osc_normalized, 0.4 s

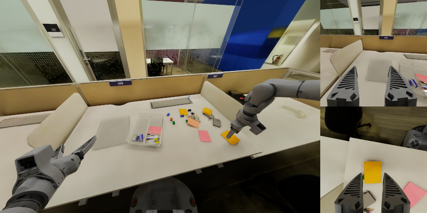R 445 -509 55, 8 -15 -99, -40 90 -17, 79. L 285 411 234, 86 32 -39, 35 -94 0, 119. Base. Camera 56 27 631, 78 0 -62, 0 -100 0

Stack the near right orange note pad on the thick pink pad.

[0.003, -0.027, -0.122, 0.004, 0.007, 0.000, -0.34, 0.000, 0.000, 0.000, 0.000, 0.000, 0.000, -0.99, 0.000, 0.000, 0.000]
